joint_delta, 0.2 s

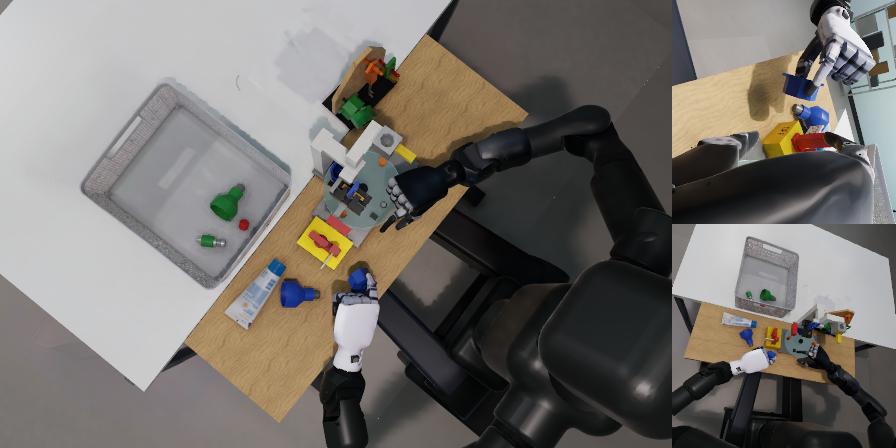R joints -28 -38 51 -9 -31 -19 -20, 338 -28 105, -9 89 -45, 35 45 82, 56, tips -31 88 162, -35 160 176, -32 94 110, -52 98 108, -68 101 103. L joints -13 48 -41 -16 77 -10 33, 327 99 73, 55 -54 -63, 6 -73 68, 45, tips -7 105 161, -6 172 167, 9 105 109, 27 109 111, 48 115 108. Camera 356 140 1351, 6 -8 -99, -81 -59 0

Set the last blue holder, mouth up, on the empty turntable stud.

R487493527497511518481505t500501500i500499500 L470462485544575500577455t500500500l500500500
